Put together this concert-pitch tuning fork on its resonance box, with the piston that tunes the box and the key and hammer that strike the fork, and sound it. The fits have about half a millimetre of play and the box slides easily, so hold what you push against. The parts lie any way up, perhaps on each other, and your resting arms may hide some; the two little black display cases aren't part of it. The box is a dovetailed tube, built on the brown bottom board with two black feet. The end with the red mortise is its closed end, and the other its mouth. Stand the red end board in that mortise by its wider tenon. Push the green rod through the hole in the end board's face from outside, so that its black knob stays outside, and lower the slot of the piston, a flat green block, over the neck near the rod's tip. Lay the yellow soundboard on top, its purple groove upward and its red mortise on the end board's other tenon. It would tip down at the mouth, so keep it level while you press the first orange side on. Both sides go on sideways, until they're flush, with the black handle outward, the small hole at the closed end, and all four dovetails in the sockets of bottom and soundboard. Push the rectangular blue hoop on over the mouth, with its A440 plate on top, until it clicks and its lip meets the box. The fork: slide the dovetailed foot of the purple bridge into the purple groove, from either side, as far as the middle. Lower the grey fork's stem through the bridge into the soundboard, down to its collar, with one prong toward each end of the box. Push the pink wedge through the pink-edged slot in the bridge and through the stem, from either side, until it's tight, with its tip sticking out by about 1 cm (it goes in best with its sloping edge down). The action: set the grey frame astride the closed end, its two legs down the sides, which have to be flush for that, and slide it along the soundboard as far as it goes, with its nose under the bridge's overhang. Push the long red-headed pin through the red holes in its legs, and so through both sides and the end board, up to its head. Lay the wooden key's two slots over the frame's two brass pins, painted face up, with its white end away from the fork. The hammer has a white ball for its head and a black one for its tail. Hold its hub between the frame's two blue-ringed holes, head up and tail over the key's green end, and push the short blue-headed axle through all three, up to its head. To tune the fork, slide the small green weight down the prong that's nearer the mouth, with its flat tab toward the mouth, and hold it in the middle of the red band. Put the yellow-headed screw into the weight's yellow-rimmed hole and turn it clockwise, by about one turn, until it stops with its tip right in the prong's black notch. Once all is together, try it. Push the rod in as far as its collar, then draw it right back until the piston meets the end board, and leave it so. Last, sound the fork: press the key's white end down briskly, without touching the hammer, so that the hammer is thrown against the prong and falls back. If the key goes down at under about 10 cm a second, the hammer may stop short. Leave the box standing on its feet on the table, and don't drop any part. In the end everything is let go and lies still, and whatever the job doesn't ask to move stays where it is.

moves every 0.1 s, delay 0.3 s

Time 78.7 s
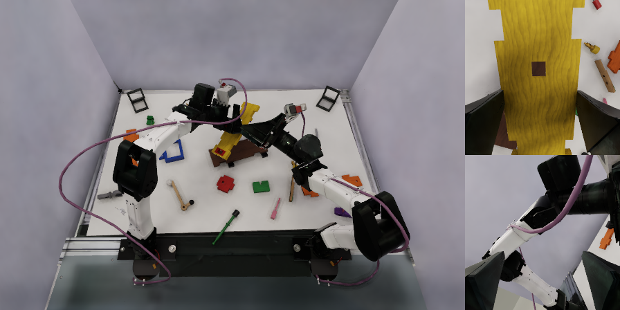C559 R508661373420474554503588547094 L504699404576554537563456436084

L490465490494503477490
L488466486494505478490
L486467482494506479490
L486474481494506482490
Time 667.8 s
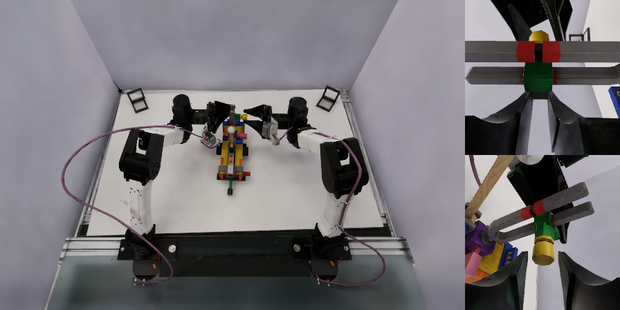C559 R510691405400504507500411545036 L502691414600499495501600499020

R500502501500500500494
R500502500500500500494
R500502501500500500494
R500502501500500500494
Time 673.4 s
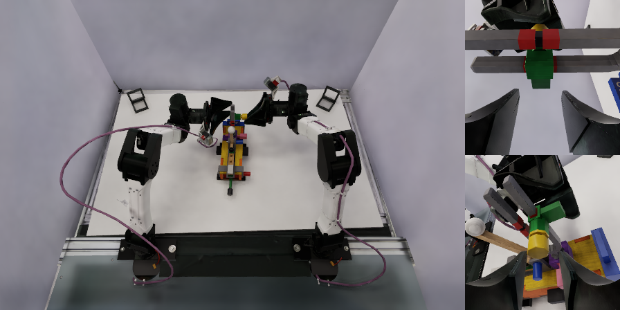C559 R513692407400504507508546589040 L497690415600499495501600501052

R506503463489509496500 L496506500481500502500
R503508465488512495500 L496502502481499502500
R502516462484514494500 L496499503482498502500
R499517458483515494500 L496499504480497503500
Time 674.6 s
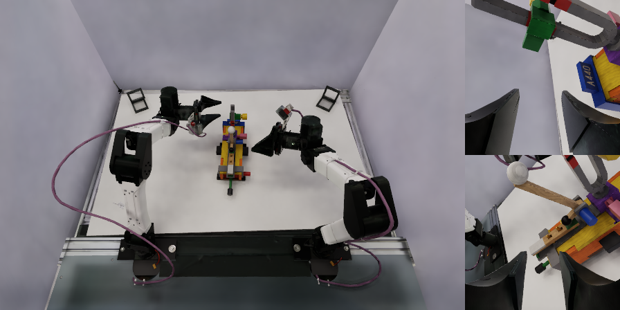C559 R518695376407519531536561570040 L489695418600505500495590458052

R494534474480518494500 L493502494479496504500
R493537477480521493500 L492503492477496504500
R495536481481519494500 L493503492480496503500
R493538481481520493500 L493503490479496504500
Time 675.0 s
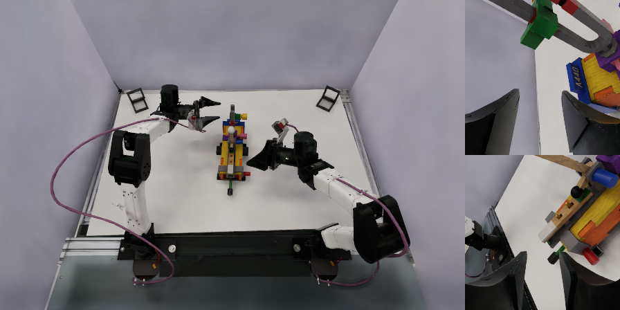C559 R514701365412528539547567558040 L488696418600510502493581442052

R493539485481522493500 L492504488478496504500
R494537487483520493500 L493503489480496504500
R492540484483520493500 L492505488480496504500
R493541487484523493500 L492508486479496504500
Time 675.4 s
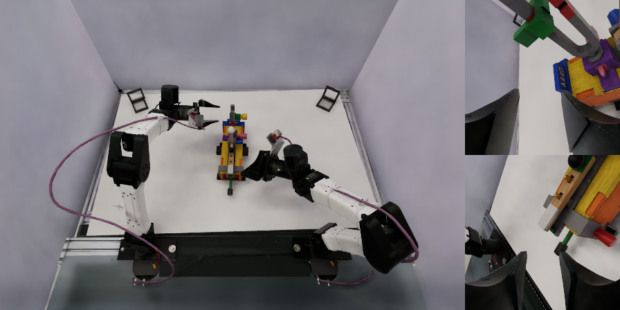C559 R510708358419538544556571542040 L487698415599514503492569428052

R494541489485522493500 L493507487481497503500
R491545487484522493500 L493509485480497504500
R491544492485524493500 L492511484479497504500
R492539495487522494500 L492509485481497504500
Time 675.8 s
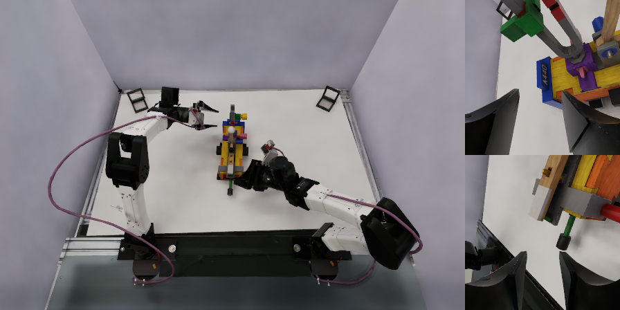C559 R504716351427549548565572525040 L486701412598520503491555417052

R496526499492517496500 L492518483480497504500
R501509509497514500500 L492527481478497504500
R502499511500510501500 L493526483481497504500
R502498510500508501500 L492536481480497504500
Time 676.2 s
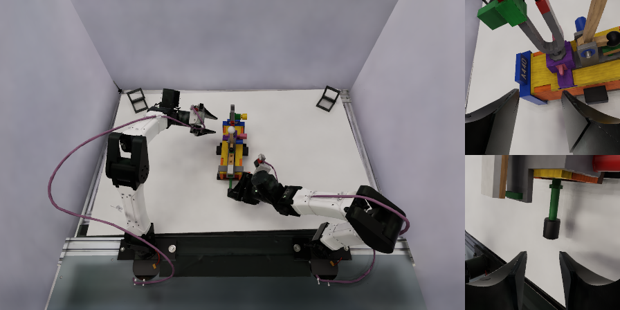C559 R499730344440563549574567504040 L484706407597525501491538408052

R501498508501506501500 L492543479479498504500
R501498507501505501500 L493546479480498503500
R500499506501504501500 L493543482481498503500
R499499504 L494543483483498502500
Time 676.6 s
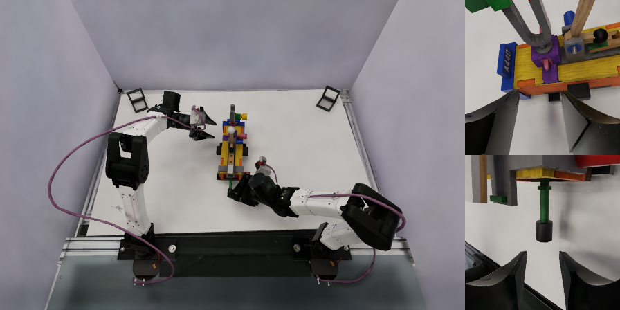C559 R500730346442563552574568500040 L483711403596530500491526404052

R499499503 L494538485484498502500
R499499501 L495534485485498502500
L495530488487499501500
L495529488488499501500
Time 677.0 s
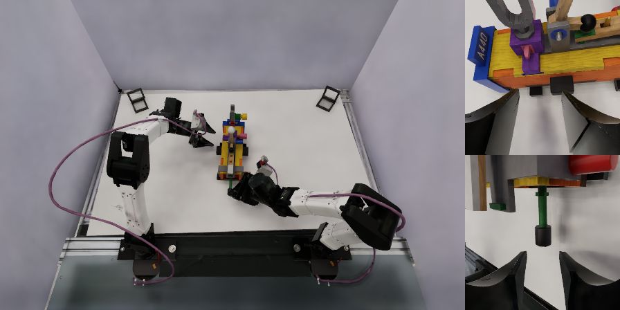C559 R500730347444563554573568497040 L482717400595532498492517402052

L496529488488499501500
L496528487488499501500
L496528487488499501500
L496526488489499500500
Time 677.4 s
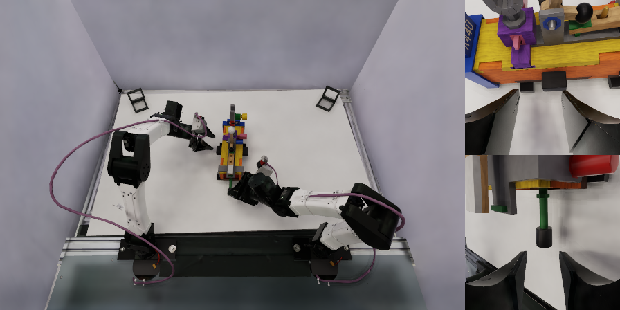C559 R500730348444562555573568497040 L481721398594534497492511401052

L496524489489499500500
L496521490490499500500
L497519491491499500500
L497518492491499500500
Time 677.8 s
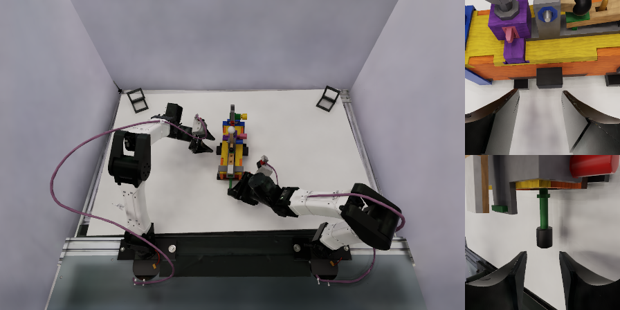C559 R500730348444562555573568497040 L481724397594534496492509401052

L497518491491499500500
L497516492492499500500
L498510494494499499500
L498502498
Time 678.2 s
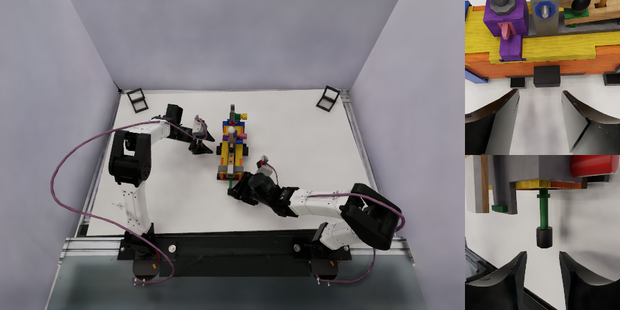C559 R500730348444562555573568497040 L481725397594535495493507400052

L499497501
L499496502
L500496502
L501496501
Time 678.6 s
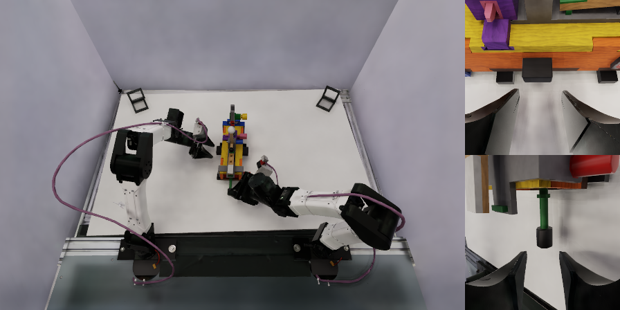C559 R500730348444562555573568497040 L480730395593535494493500400052

L501496501
L502496501
L501497501
L501497501
L501498501
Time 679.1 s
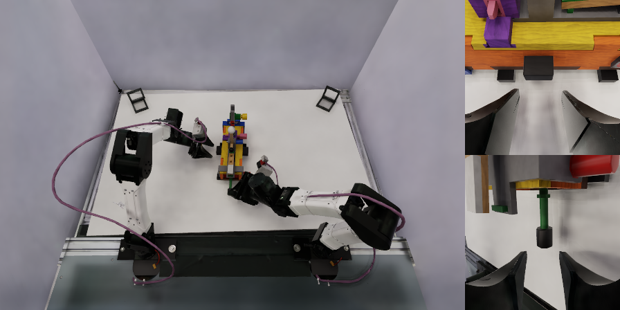C559 R500730348444562555573568497040 L480729395593535494494499400052

L501498501
L501498501
L500499501
hold
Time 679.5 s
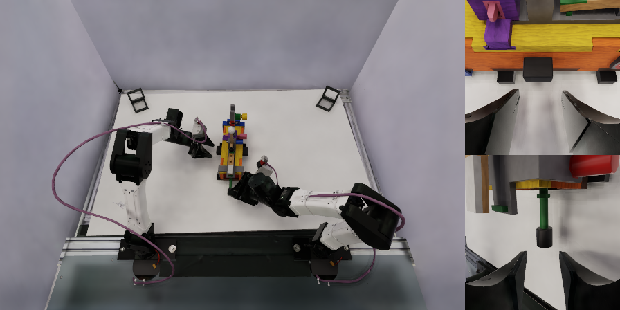C559 R500730348444562555573568497040 L480729395594534494494499400052

hold
R498503503 L505500500
R496505507 L509502500501501501500
R494508509 L513503500
R493507510 L515505497
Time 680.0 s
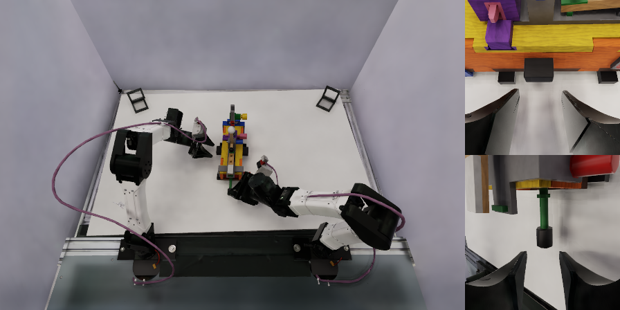C559 R500730348444562555573568497040 L480729395594534494494500400052

R493505510 L516507496
R493502511 L515508495
R494502512 L513508497
R495503512 L512508498
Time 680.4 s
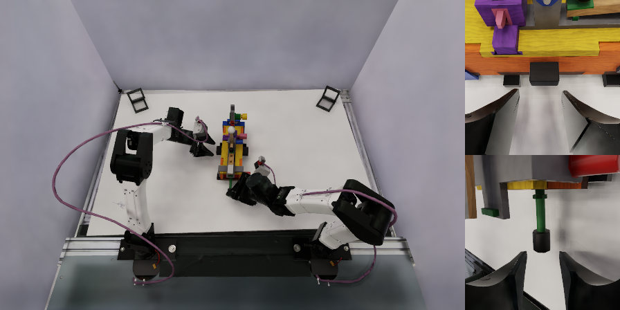C559 R498733348444564553574567497040 L482729396594533495494502400052

R495504512 L512509498
R497502510 L510509497
R498500509 L507509497499500503500
R500498508 L504509498499499503500
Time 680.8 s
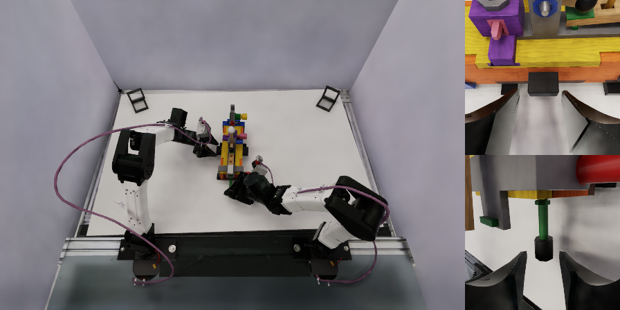C559 R496734349443563553573568497040 L485729396594532494493502400052

R501498507 L503509497499499503500
R502499507 L503509497499499503500
R502500507 L503508497499500503500
R502500506 L502506499500500503500
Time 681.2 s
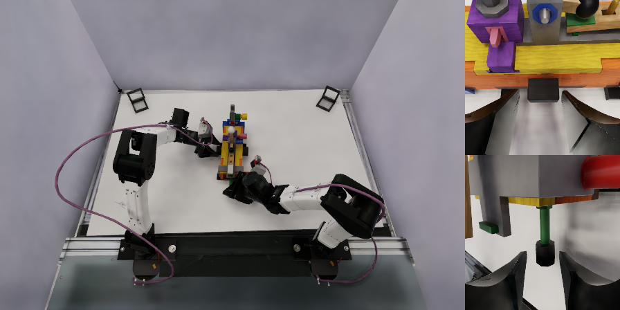C559 R495735350443563553573568498040 L486729396595532494493502400052

R500500503 L501505499500500503500
L500505500
L499504500
L499502500
